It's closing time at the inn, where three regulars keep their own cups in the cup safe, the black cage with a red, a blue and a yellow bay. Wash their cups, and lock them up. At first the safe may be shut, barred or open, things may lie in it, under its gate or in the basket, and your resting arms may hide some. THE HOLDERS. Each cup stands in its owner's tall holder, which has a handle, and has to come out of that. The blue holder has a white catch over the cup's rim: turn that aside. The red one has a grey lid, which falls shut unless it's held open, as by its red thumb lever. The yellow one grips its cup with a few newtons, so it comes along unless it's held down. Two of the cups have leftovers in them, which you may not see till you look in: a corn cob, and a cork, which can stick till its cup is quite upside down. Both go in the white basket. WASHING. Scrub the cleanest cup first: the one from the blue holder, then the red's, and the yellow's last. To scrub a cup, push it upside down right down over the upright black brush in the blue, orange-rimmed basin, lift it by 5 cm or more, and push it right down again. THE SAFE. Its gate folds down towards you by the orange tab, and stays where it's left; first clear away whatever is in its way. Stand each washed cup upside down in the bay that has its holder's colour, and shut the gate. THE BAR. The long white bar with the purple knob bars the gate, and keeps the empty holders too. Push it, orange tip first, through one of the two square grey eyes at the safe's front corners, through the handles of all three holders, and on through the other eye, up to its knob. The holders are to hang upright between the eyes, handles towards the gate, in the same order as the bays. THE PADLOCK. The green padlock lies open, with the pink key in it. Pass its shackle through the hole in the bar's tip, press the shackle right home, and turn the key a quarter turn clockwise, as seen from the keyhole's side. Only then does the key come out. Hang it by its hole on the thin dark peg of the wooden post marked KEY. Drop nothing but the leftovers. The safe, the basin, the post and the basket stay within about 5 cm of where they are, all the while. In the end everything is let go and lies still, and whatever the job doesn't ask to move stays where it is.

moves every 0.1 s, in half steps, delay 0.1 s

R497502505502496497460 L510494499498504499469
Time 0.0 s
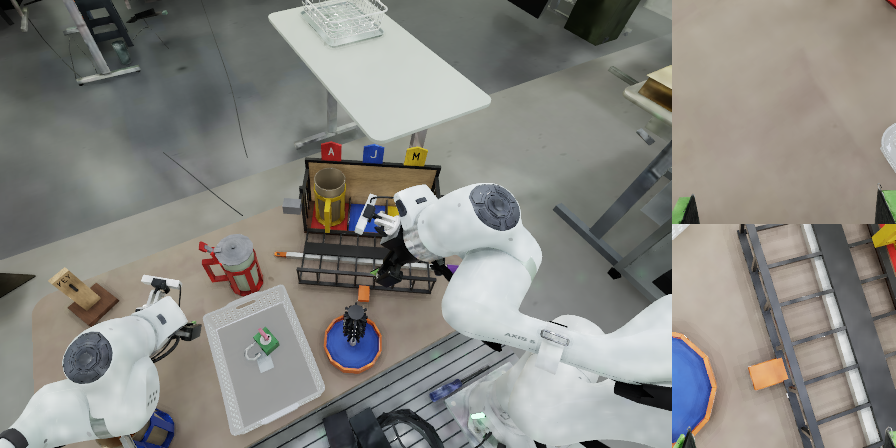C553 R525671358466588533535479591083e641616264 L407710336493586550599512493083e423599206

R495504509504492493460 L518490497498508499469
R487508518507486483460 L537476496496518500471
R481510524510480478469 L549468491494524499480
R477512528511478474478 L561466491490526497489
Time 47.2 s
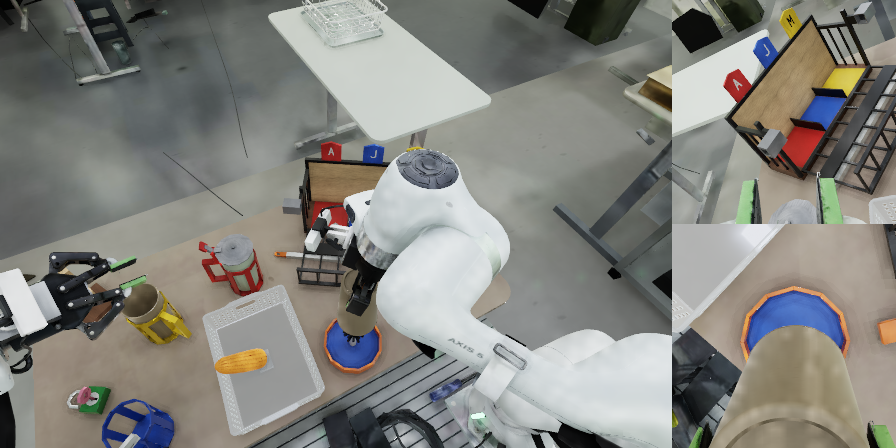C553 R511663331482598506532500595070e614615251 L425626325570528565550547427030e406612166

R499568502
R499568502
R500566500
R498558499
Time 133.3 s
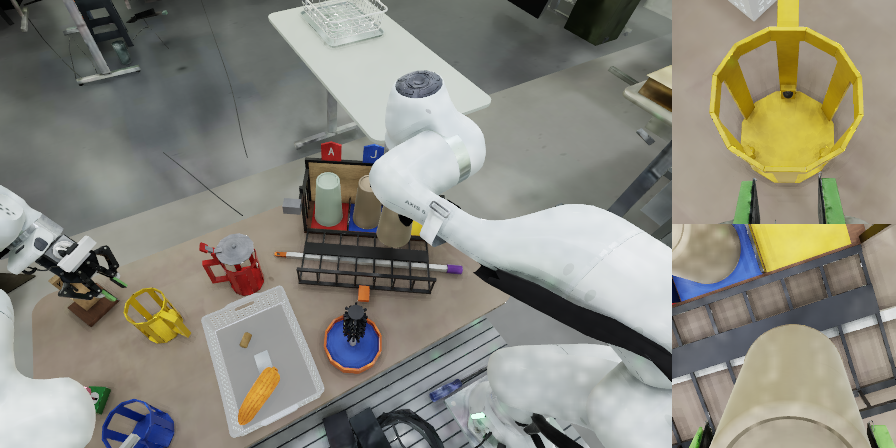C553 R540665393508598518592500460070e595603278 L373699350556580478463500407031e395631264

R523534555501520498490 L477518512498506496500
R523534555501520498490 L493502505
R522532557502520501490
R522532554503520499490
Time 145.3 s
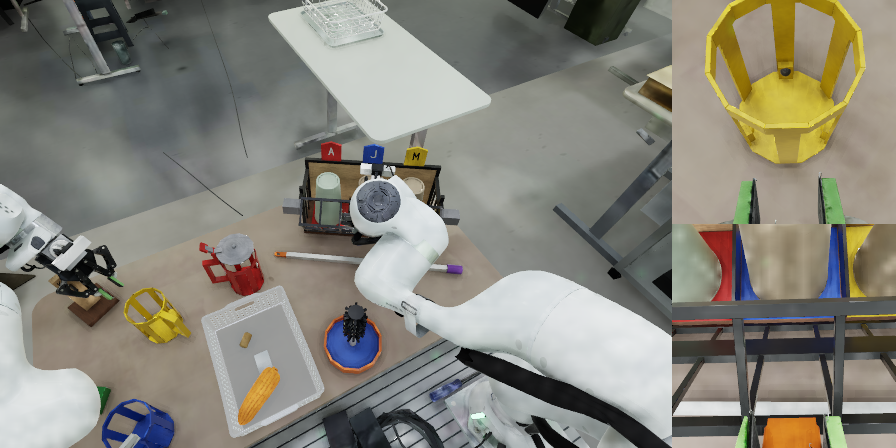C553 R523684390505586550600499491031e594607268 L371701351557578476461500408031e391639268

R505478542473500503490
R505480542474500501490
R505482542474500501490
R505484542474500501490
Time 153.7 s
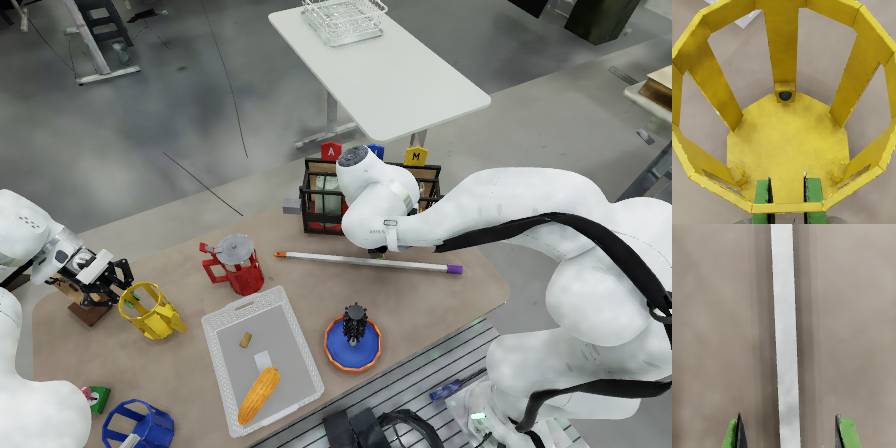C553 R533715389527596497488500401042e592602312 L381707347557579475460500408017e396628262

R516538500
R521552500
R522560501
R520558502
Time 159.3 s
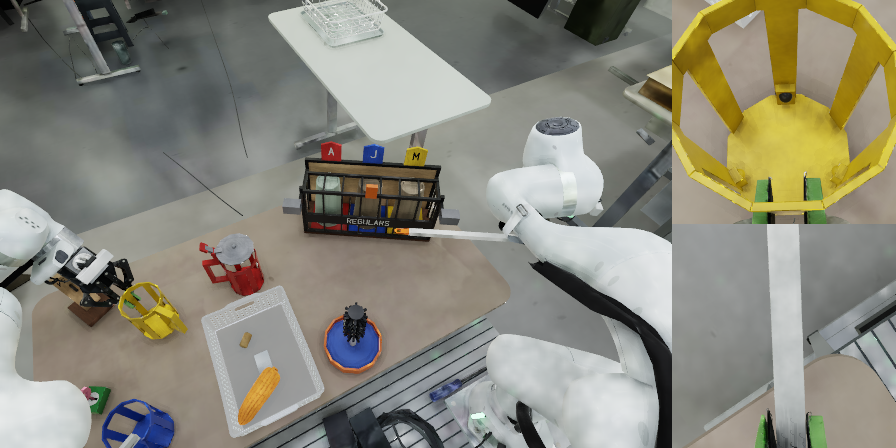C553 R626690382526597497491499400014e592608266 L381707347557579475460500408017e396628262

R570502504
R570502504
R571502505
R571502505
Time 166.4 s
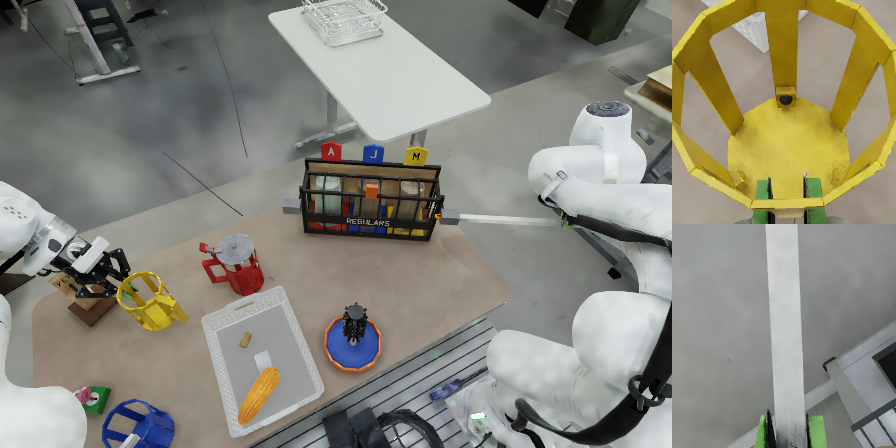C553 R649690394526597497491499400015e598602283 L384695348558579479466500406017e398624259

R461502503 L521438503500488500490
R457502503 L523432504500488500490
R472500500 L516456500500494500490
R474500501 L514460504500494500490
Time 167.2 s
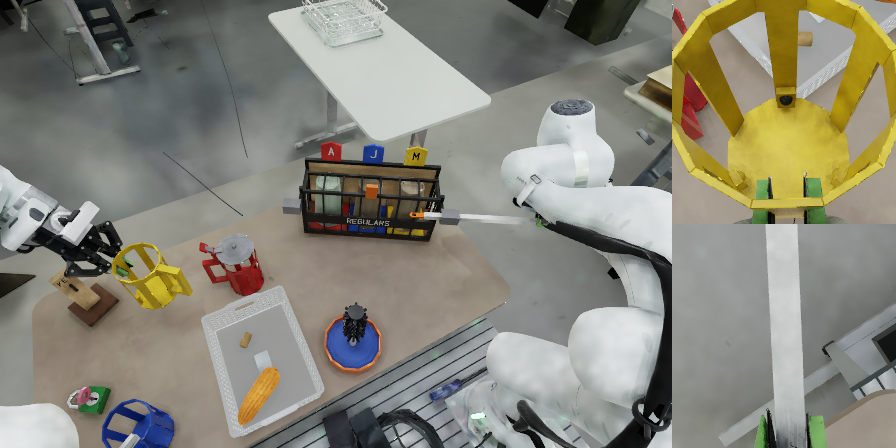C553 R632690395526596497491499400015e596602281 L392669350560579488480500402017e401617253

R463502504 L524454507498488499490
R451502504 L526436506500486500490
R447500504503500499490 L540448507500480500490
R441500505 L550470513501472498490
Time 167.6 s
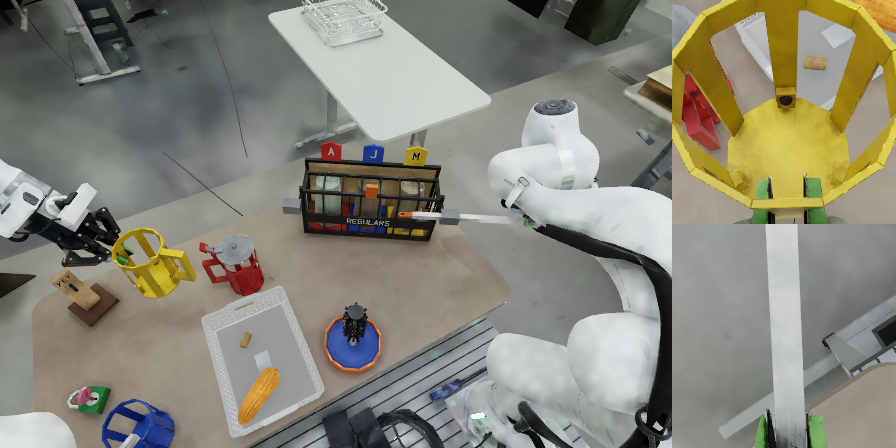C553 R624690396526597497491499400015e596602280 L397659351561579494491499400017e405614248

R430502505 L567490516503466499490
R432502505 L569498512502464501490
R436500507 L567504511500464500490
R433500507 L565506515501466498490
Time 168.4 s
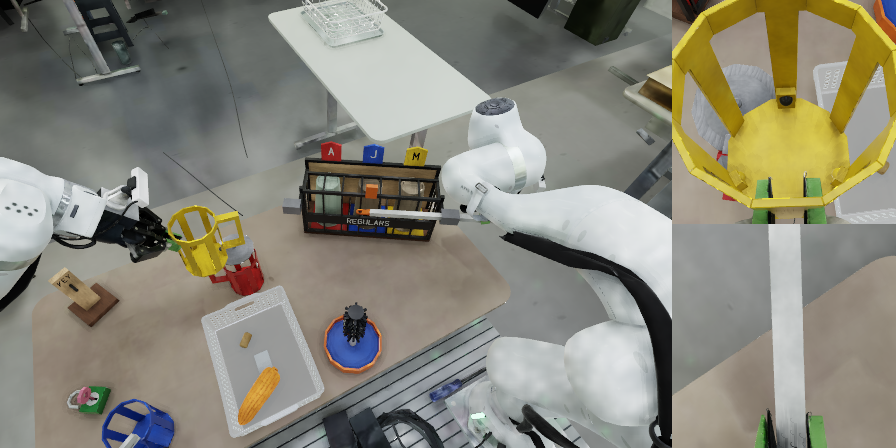C553 R595691398526597498492500400015e594602282 L425657358556579524541499409017e418602226

R457500507 L564504514502464501490
R472500504 L564500514502464501490
R490500501 L564502514502464501490
R496500502 L561504515502464501490
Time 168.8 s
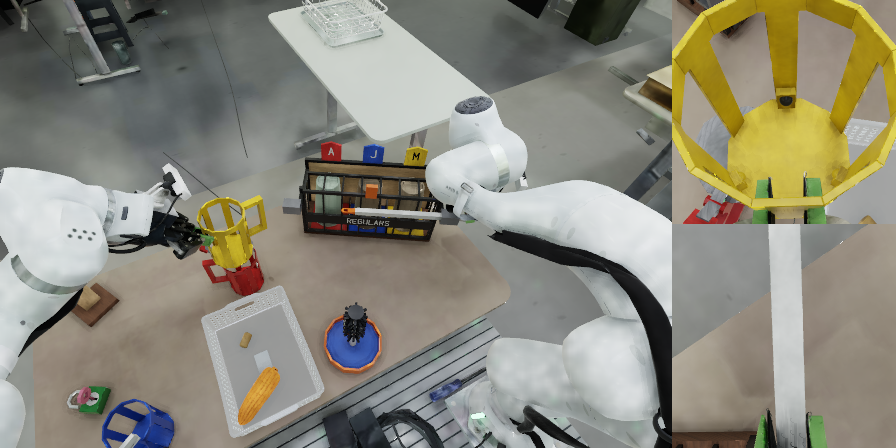C553 R588691399526597498491500400015e594602284 L439657361548579538563499423017e423600218

R501500503500500500532 L562504513502464501490
R501500503500500500532 L560500512501464503490
R501500503500500500532 L559500514501464503490
R502502501500500500523 L561500515501464503490
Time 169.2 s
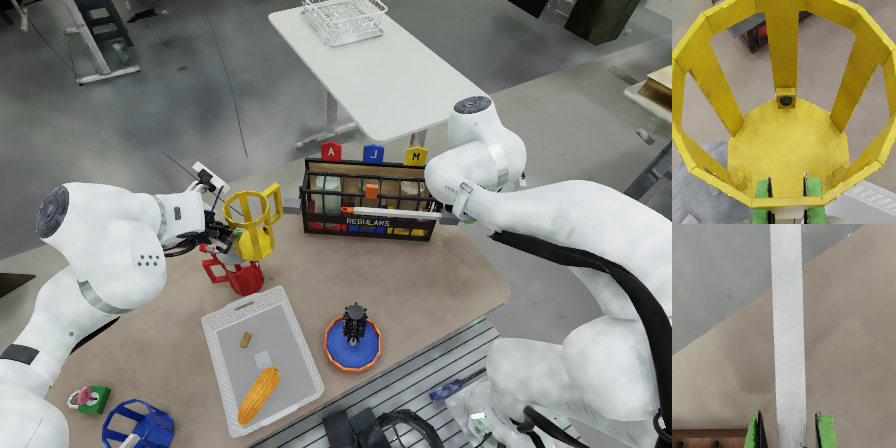C553 R588690399526597498491500400027e594602285 L451658364538579549579499439017e426600214

R512502500500500500514 L559506514502466501490
R522500499500500500506 L555506513502466501490
R543502497 L543524513501472503490
R559502495 L537536512501476503490
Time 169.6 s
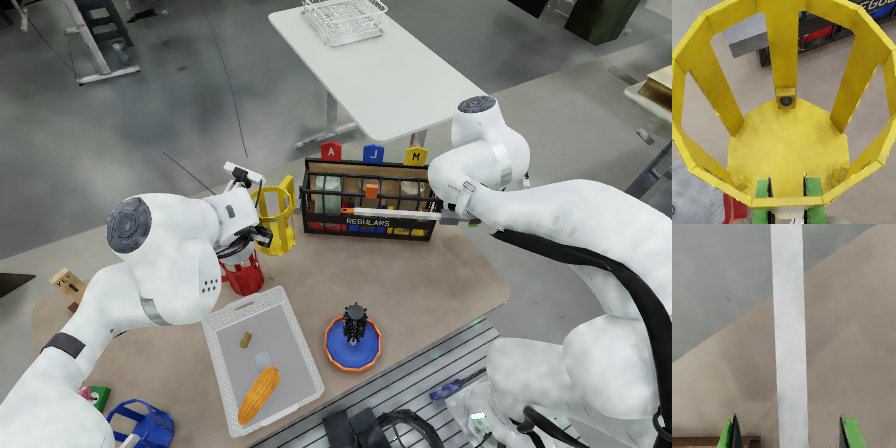C553 R591691399526597497491500400046e595602284 L464659367525579556592499460017e429600215

R569502494 L528552512502480501490
R569502494 L527556509502484501490
R569502494 L524560507502484501490
R571504493 L524558510502484501490
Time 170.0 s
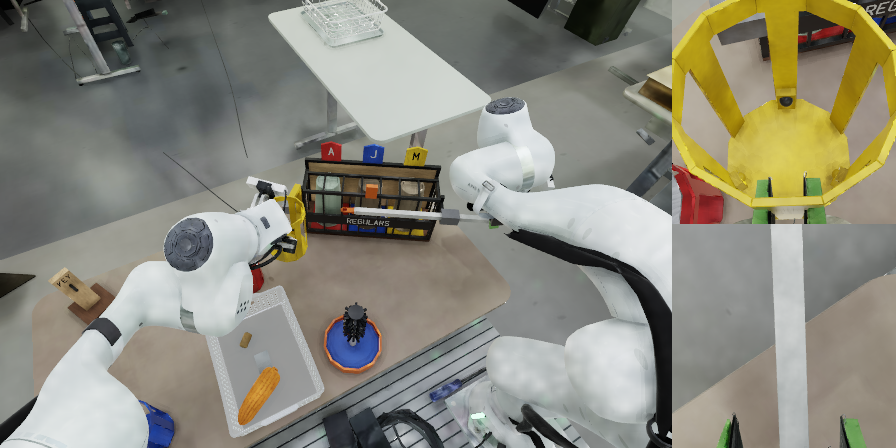C553 R607691397526597497491500400046e595602281 L471672368516579559597499475017e430601220

R570502495 L525558508502484501490
R569502494 L525558508502486501490
R569502494 L524554510503486502490
R571504493 L524554510503486502490
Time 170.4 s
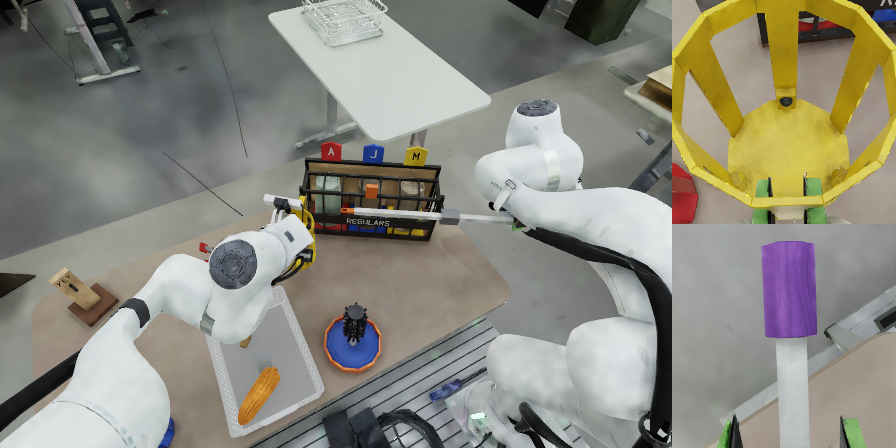C553 R621691396526597497491500400046e595602280 L477684370509579560599500486017e429603227

R566502494 L519538507502490501490
R563502495 L513522505502494501490
R544502496 L501504503
R532504498
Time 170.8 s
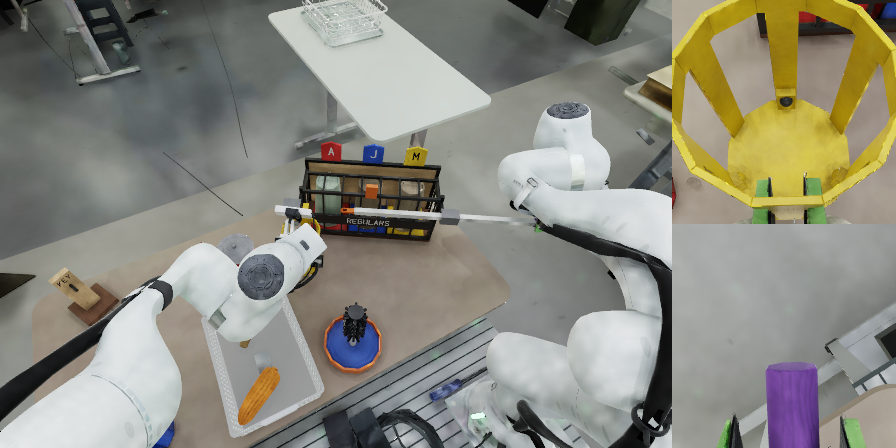C553 R634691395526597498491500400046e596602281 L479690371505579561600500491017e429604233

R512502500
R503500502
R499500502500500500460
R500502500500500500460
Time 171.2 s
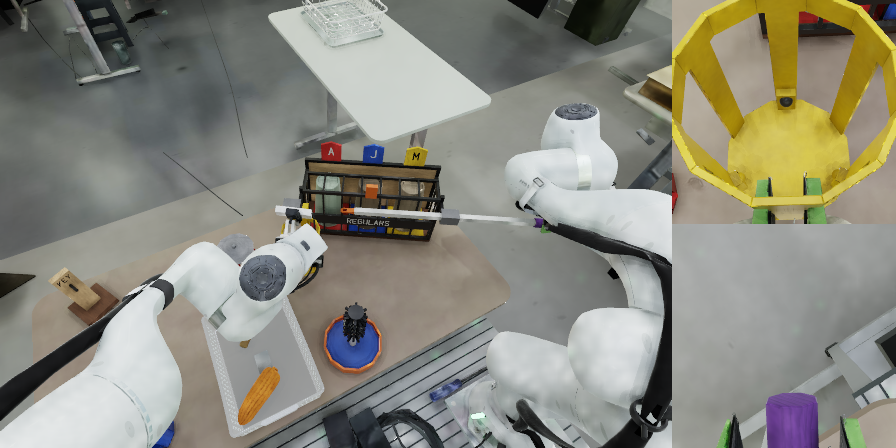C553 R636691395526597498491500400044e596602281 L479690371505579561600500491017e429604233

R500502500500500500460
R500502500500500500466
R500500500500500500475
R500500500500500500476
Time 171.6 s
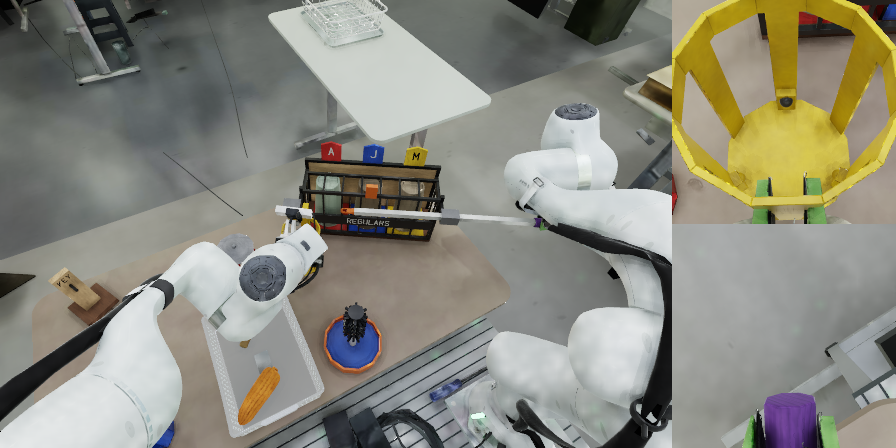C553 R636692395526597498491500400025e596602281 L479690371505579561600500491017e429604233

R495500501500500500476
R487500502500500500476
R470500503
R459500504
R455500502
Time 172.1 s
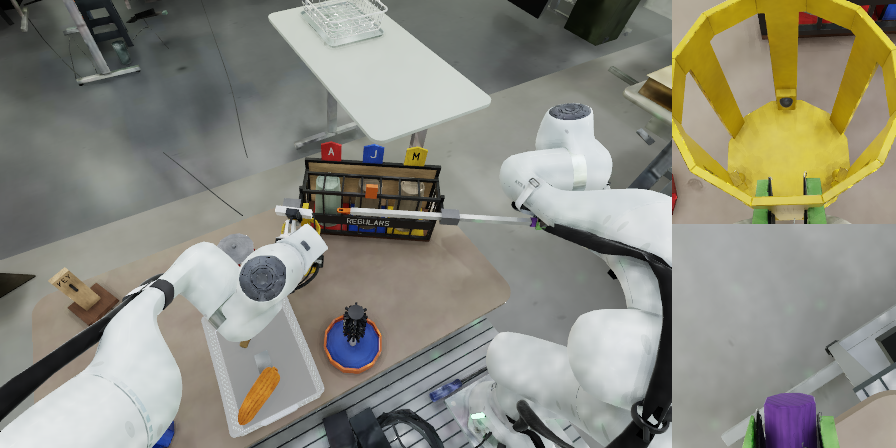C553 R632692395526597498491500400025e596602281 L479690371505579561600500491017e429604233

R461498503
R471498502
R477498500
R479498500
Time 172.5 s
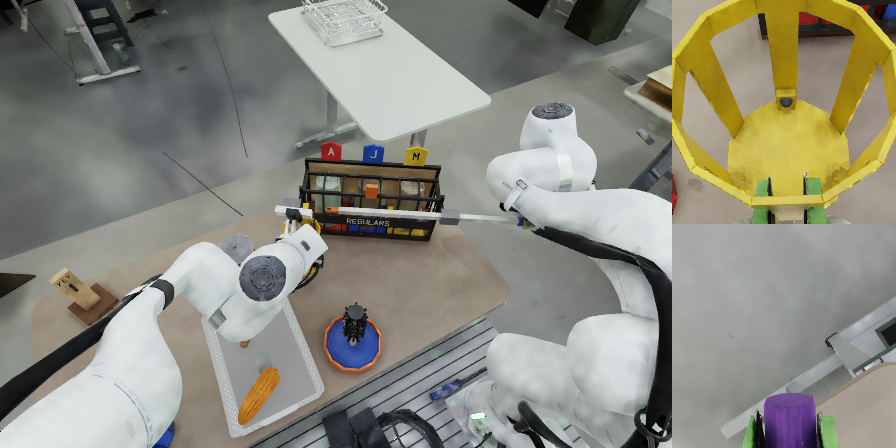C553 R625692396526597498491500400025e596602280 L479690371505579561600500491017e429604233

R479498500
R481498501
R486498501
R486498501
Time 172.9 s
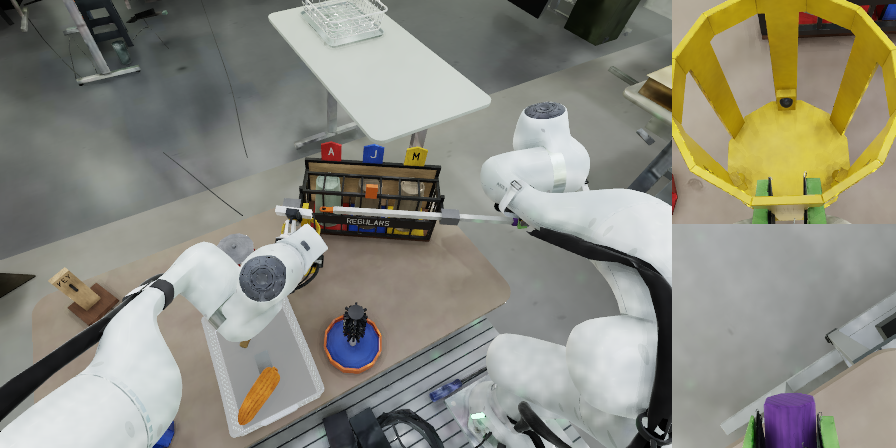C553 R622692396526597498491500400025e595602280 L479690371505579561600501491017e429604233

R484498500
R487500499
R493500500
hold
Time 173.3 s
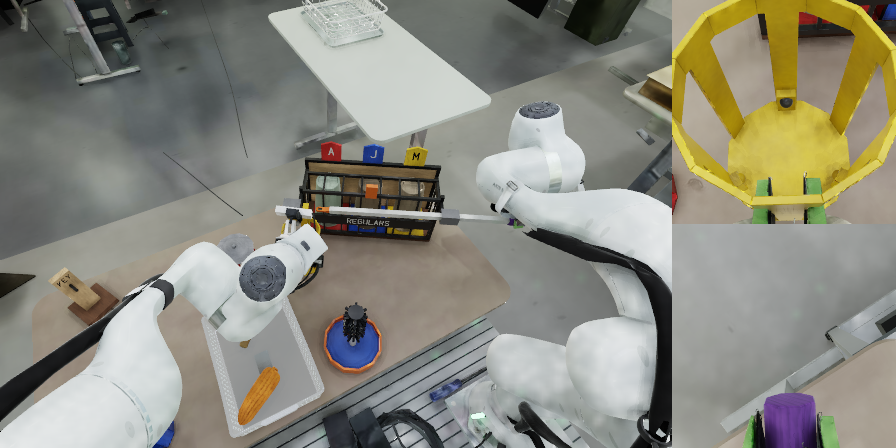C553 R619692396526597498491500400025e595602280 L479690371505579561600500491017e429604233

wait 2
L502504508501500498490
L504506514503500499490
L505512531505500499490
L507514543508500498490
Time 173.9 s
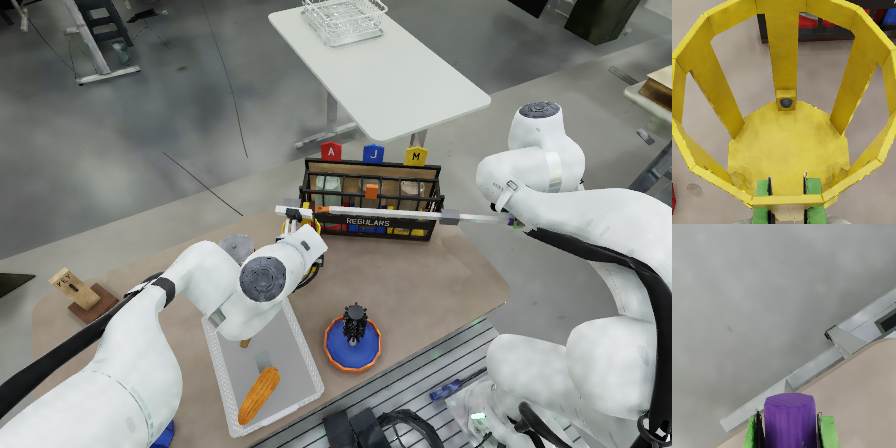C553 R619692396526597498491500400025e595602280 L480691373506578563600500491017e428605236

L514514547510500499490
L520514542507498500490
L538508527
L549504515503500499490
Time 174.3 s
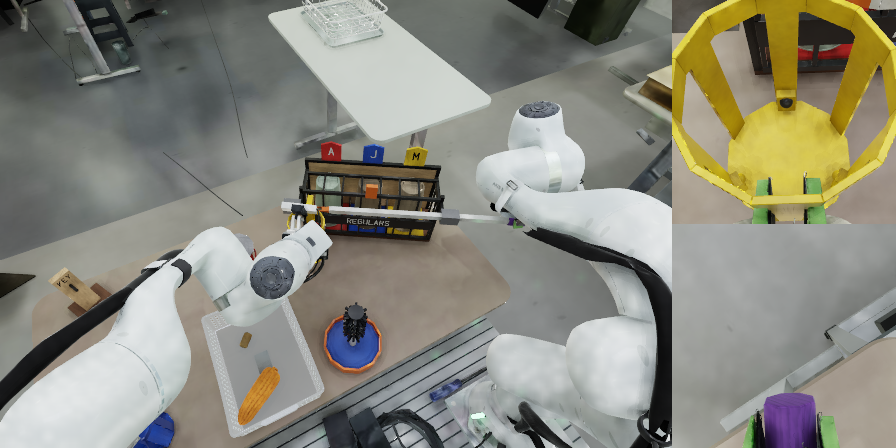C553 R619692396526597498491500400025e595602280 L484694381506574567600500492017e429608243

L561504503
L563504499
L563504499
L566502499
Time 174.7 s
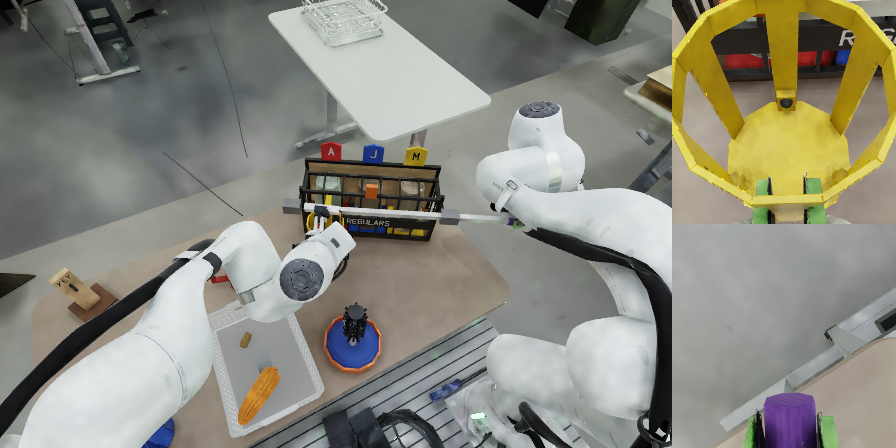C553 R619692396526597498491500400025e595602280 L498695380507574567600499491017e432611247

L564504498
L566502499
L564502500
L564504500
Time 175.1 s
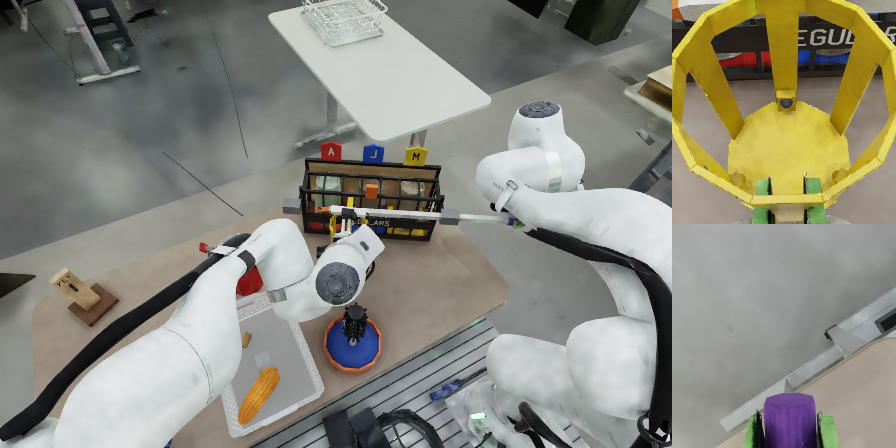C553 R619692396526597498491500400025e595602280 L512695378507574567600499491017e437614250

L564504500
L566504499
L566502499
L566504499
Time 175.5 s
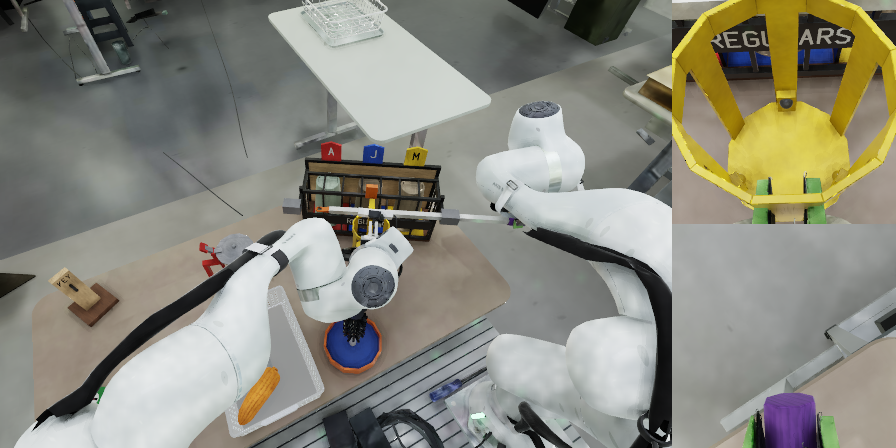C553 R619692396526597498491500400025e595602280 L526696377507574567600499491017e443618253

L566504502
L566504502
L566502499
L566502499
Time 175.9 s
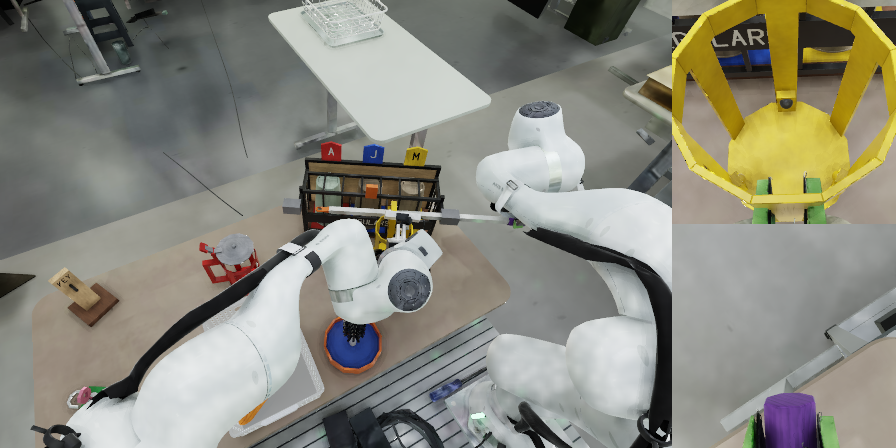C553 R619692396526597498491500400025e595602280 L540697376507574567600499491017e450623257

L566502499
L562504501
L537502503
L529502503
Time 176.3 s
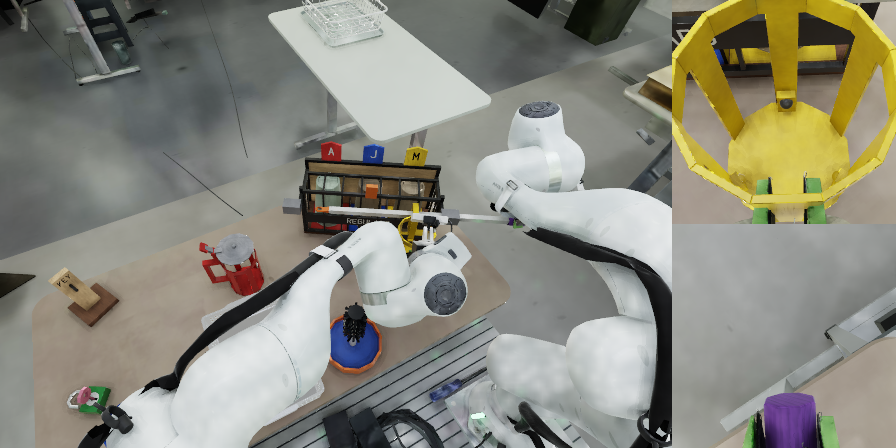C553 R619692396526597498491500400025e595602280 L552697375507574567600499491017e456628259

L529504503
L535506500
L523506500
L514504504
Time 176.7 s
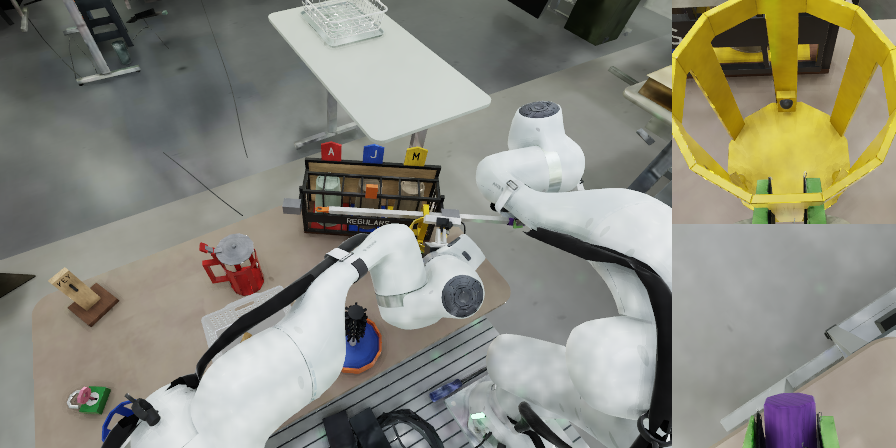C553 R619692397526597498491500400025e595602280 L558698374507574567600499491017e460633260

L512506503
L516508500
L515506502
L511504504
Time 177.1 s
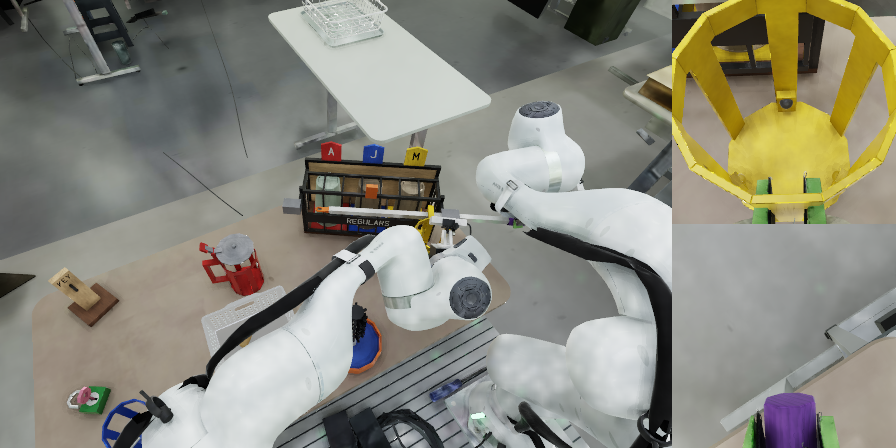C553 R619692397526597498491500400025e595602280 L561698374507574567600499491017e462635260

L512508503
L512508500
L507508500
L502506501
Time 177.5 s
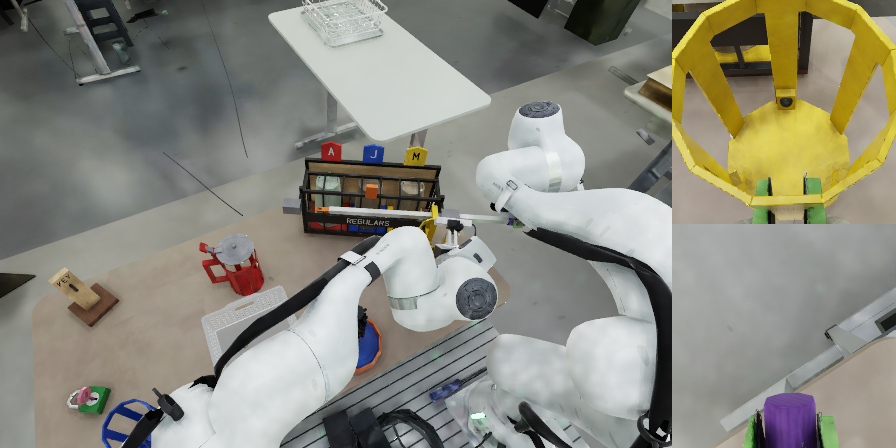C553 R619692397526597498491500400025e595602280 L564699374507573568600499491017e464637261

L498506503
L499506502
L499504502
L499504502
hold
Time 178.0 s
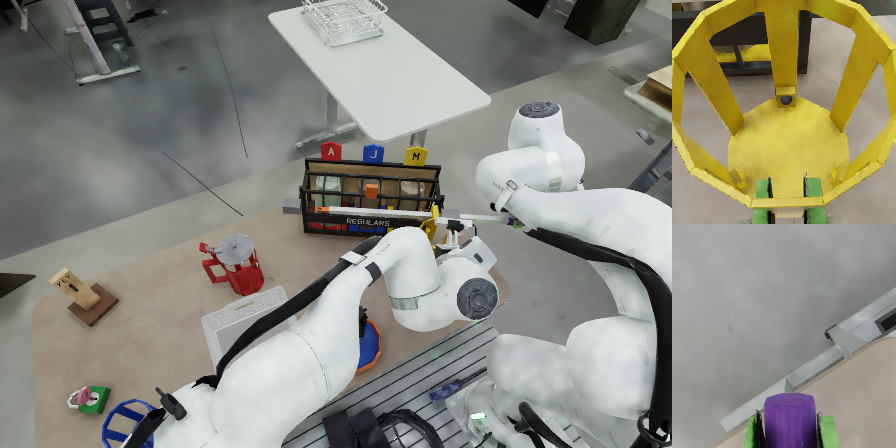C553 R619692397526597498491500400025e595602280 L564699375506573568600500491017e464637261

hold
hold
hold
L498500499499500502514
L499500497500500500515
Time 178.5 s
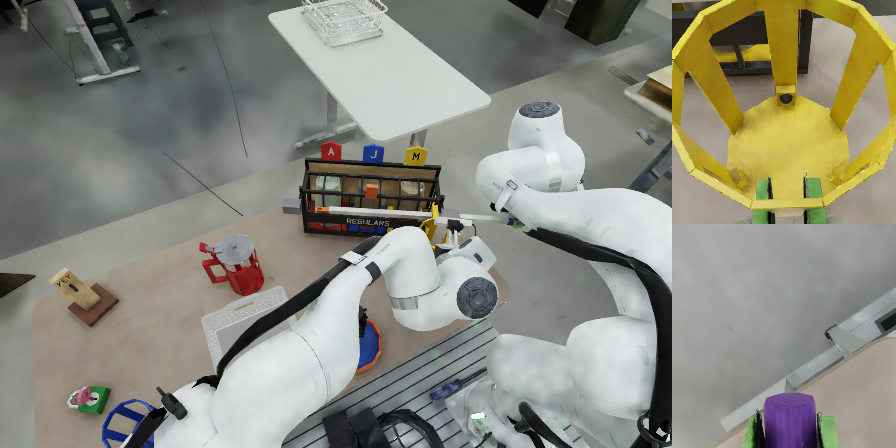C553 R619692397526597498491500400025e595602280 L563700375506574567600500491017e464637261

L501500498500500500514
L500498500500500500508
L499484490
L497474477
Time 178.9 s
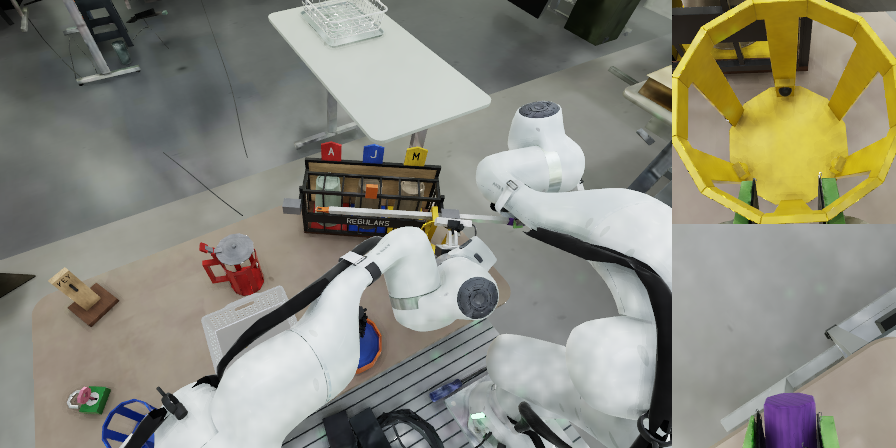C553 R619692397526597498491500400025e595602280 L564700374506574567600500491031e464636260

L484460460497500501500
L469456454495500501500
L448466465487500502500
L436484474482502503500
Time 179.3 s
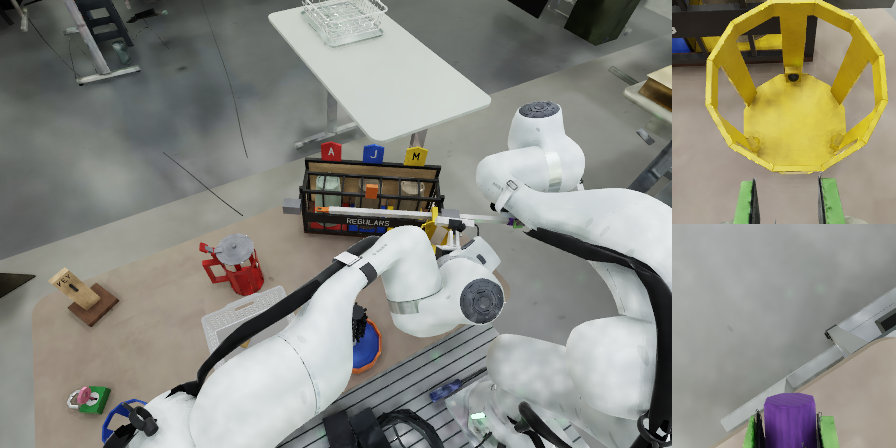C553 R619692397526597498491500400025e595602280 L558690366505576564600500492031e458628256

L431494483480504502500
L432494481480502502500
L433490480480502502500
L433492480479502504500
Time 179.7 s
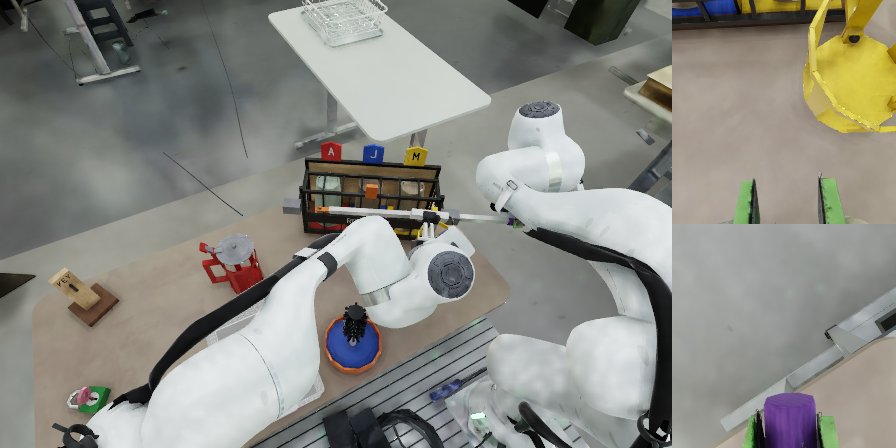C553 R619692397526597498491500400025e595602280 L544689363504585552600501490031e450620253

L432492481480502502500
L430492480480502502500
L432490481480502502500
L432490481480502502500
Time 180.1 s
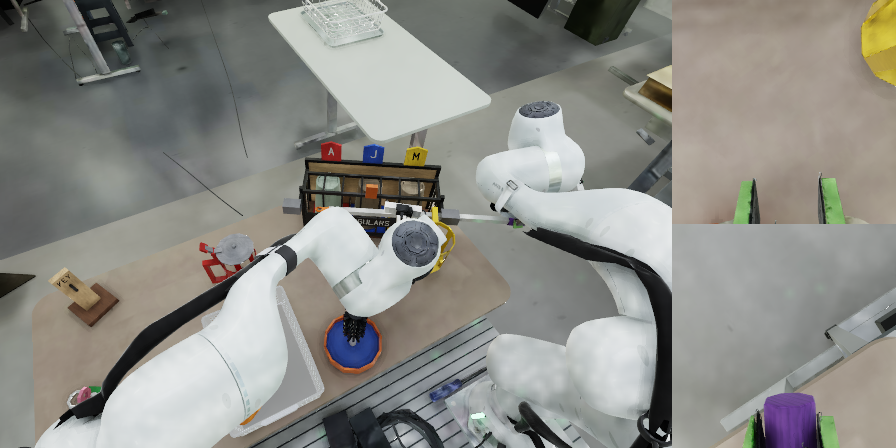C553 R619692397526597498491500400025e595602280 L531687361503591541599502489031e444616250

L434492482480504502500
L432492481480502502500
L429490482482502503500
L432490481482502503500
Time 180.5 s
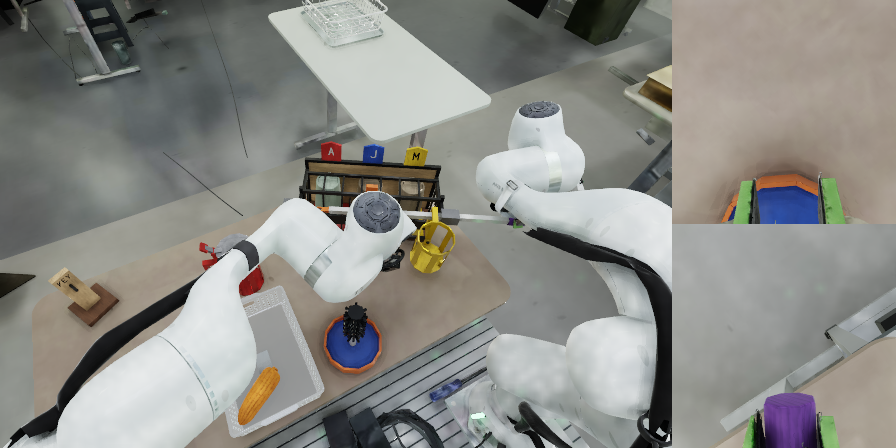C553 R619692397526597498491500400025e595602280 L514685358501596526599502487031e438612247

L435492481480502502500
L434492482479502504500
L433488484480502502500
L434488482482502503500
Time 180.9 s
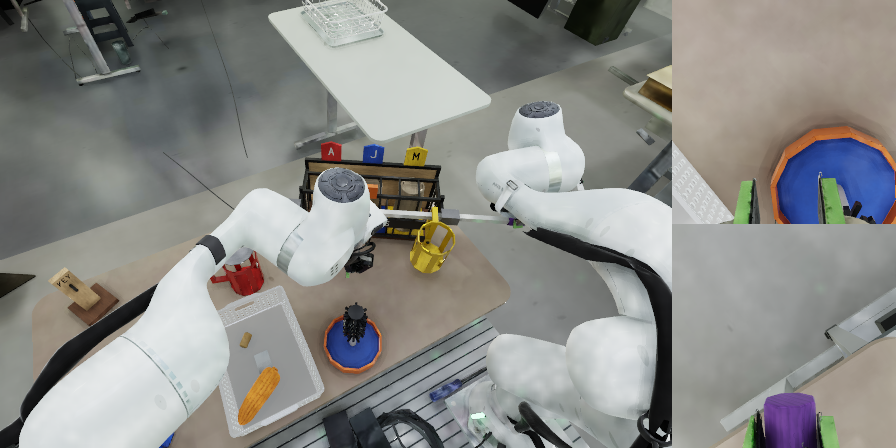C553 R619692397526597498491500400025e595602280 L500683354499599512599503485031e435611246

L434494478483502502500
L436502474483502502500
L439508469485500503500
L439512465486500504500
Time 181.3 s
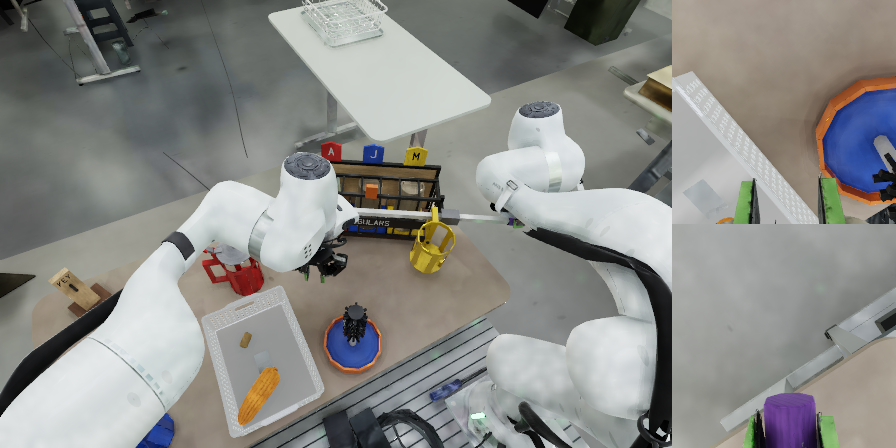C553 R619692397526597498491500400025e595602280 L486683349497600499599503484031e432609243

L442512461487502502500
L439512462487502502500
L438512464487500502500
L442514464487500502500
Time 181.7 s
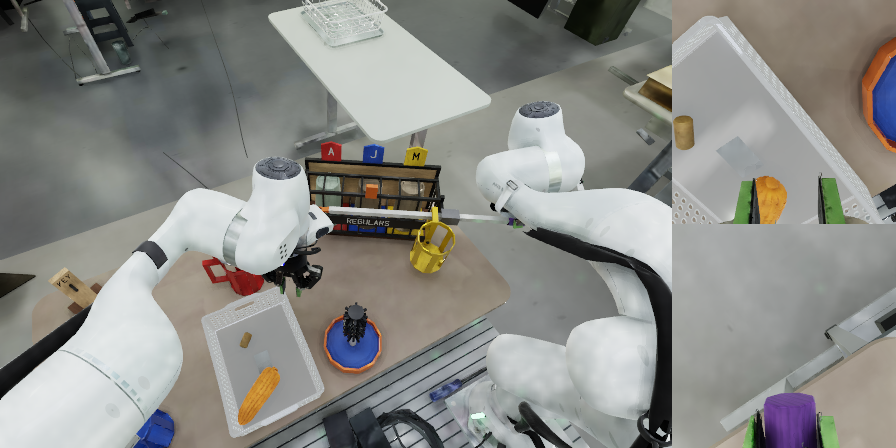C553 R619692397526597498491500400025e595602280 L475685342496599491598503482031e430607240

L440514463487502502500
L439512462486502501500
L440512463486500501500
L439512465487500502500
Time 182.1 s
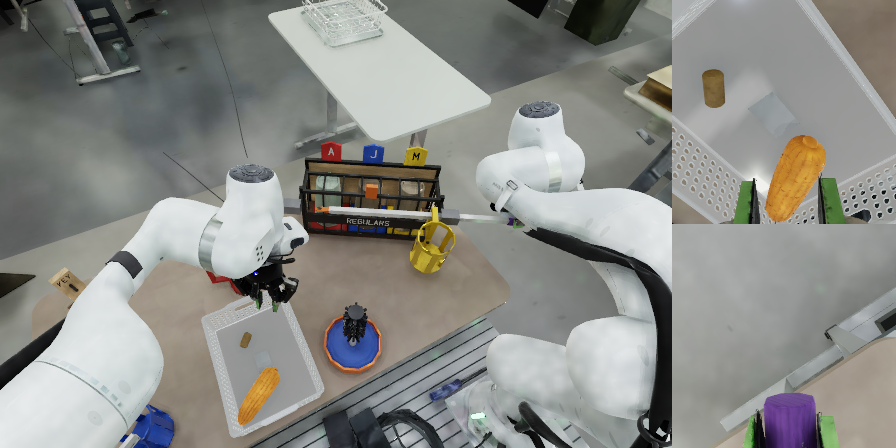C553 R619692397526597498491500400025e595602280 L463688335494598481598502481031e428605236

L440514463487500502500
L440512463487500502500
L439512465487502502500
L439512465487502502500
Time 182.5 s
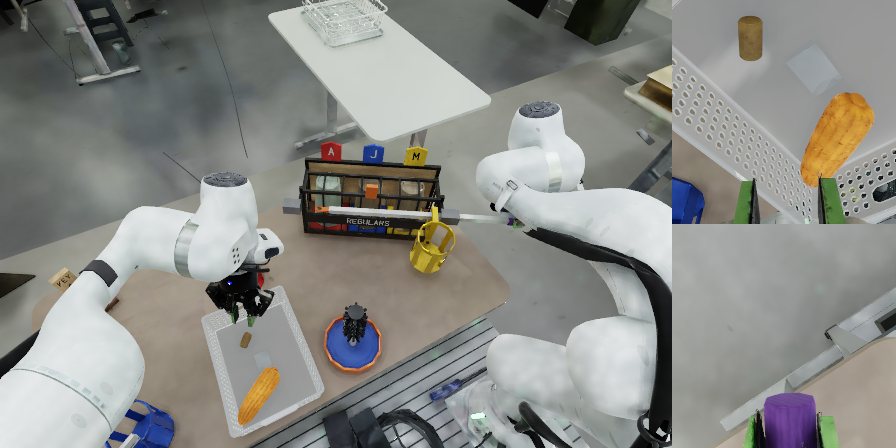C553 R619692397526597498491500400025e595602280 L450691328493595471598502480031e426604234

L440514463487500502500
L438512464486500504500
L438512464486502504500
L439512465488502505500
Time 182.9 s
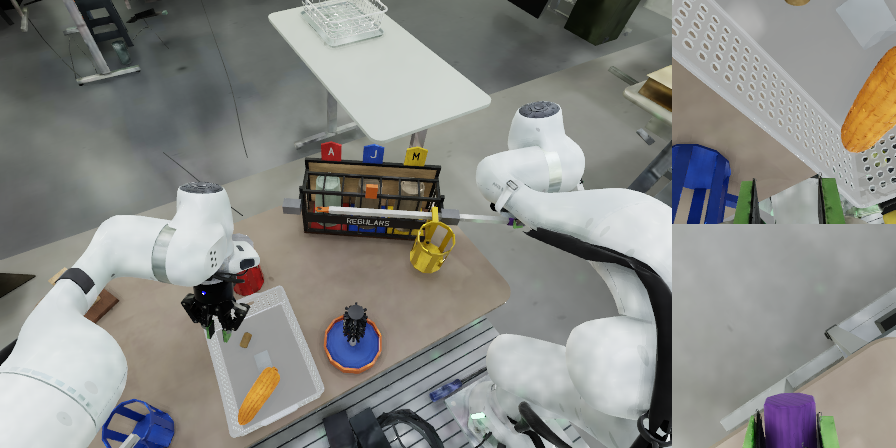C553 R619692397526597498491500400025e595602280 L437694320491592461598501480031e425604232

L439512465489502503500
L438512464487502502500
L438512464487500502500
L437514466486500504500
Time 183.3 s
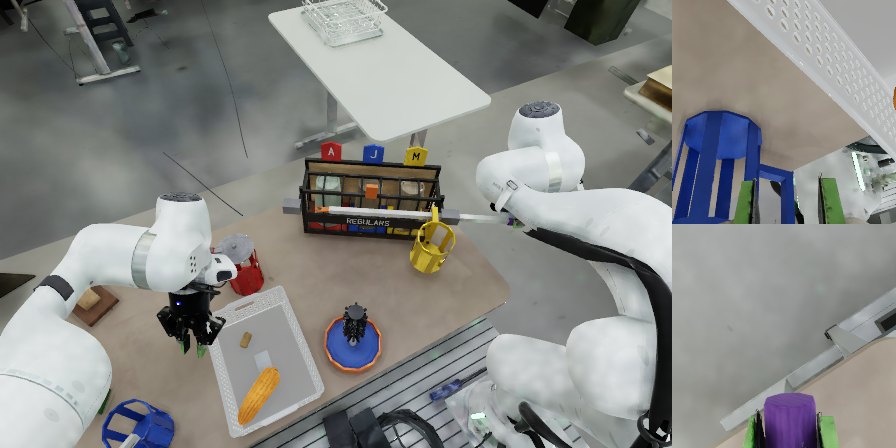C553 R619692397526597498491500400025e595602280 L423697312489587452598500478031e423603232

L441512466486502504500
L450510471489502503500
L463508481495500501500
L471506483495500501500
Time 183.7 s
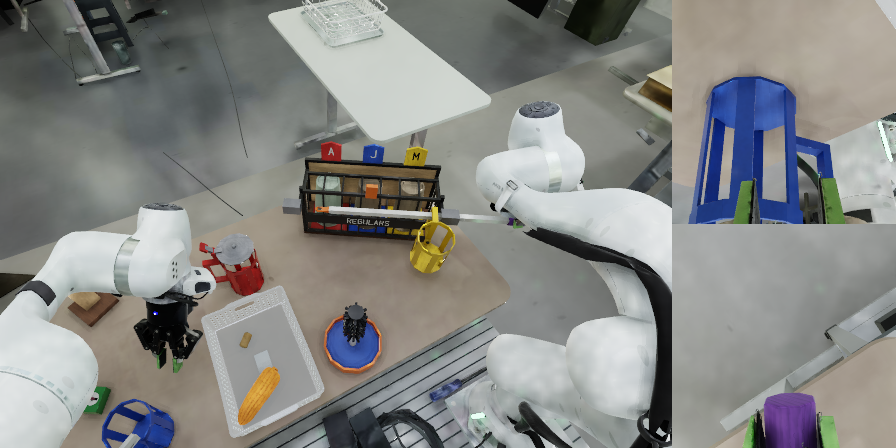C553 R619692397526597498491500400025e595602280 L413699306488583445598500478031e421603232

L472504484495502501500
L474504485495502501500
L478504490496500502500
L483504490
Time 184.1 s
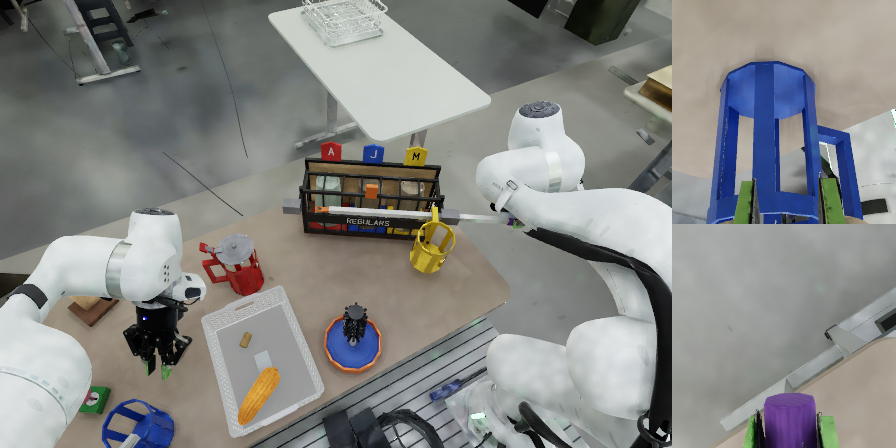C553 R619692397526597498491500400025e595602280 L408700303487581442597500477031e421604232

L488504493497500501500
L488502493
L485502494497500501500
L484502491496500502500
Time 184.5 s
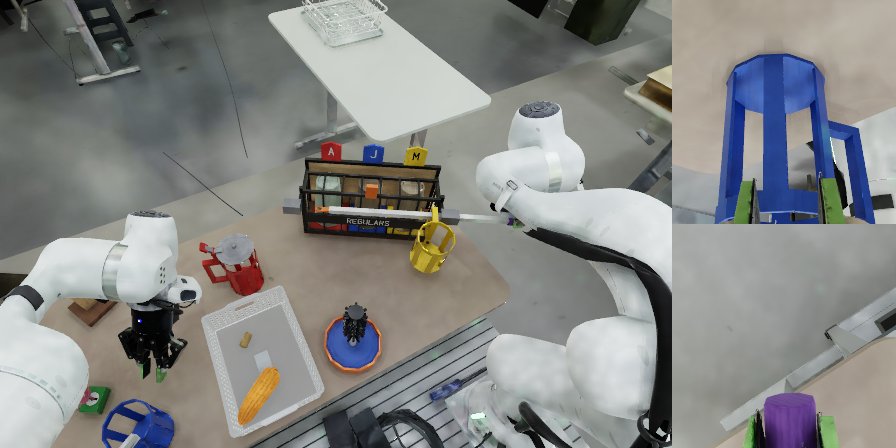C553 R619692397526597498491500400025e595602280 L406700302487580441597500477031e420604232

L488504493
L493502496
L496500500
hold
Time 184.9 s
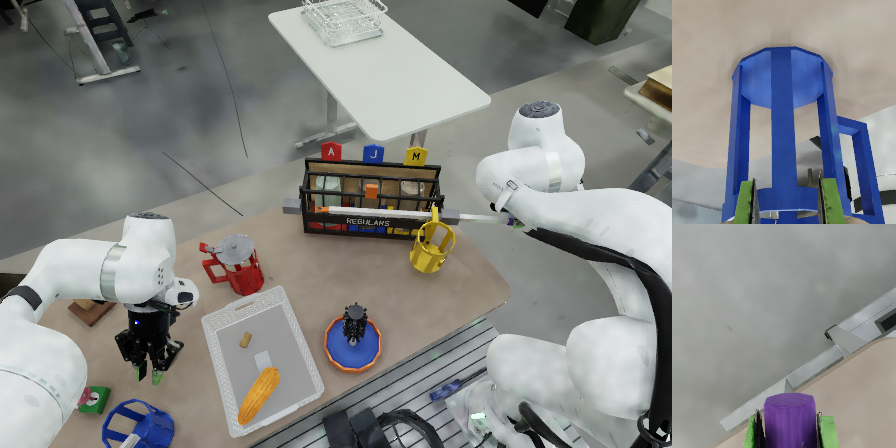C553 R619692397526597498491500400025e595602280 L405701301486579440597500477031e420604232

hold
L496508495
L494514490
L492530477
L490540469
L489546463
